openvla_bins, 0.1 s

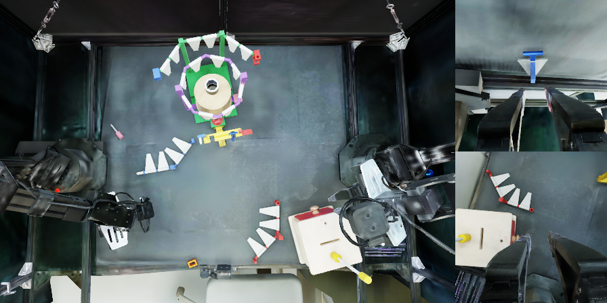R 230 113 554, -51 25 82, -35 -93 7, 19. L -383 213 790, -59 24 77, 29 95 -8, 22. Camera 857, 2 -9 -100

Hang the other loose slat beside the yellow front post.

128 128 128 128 128 128 82 126 129 130 128 128 128 90
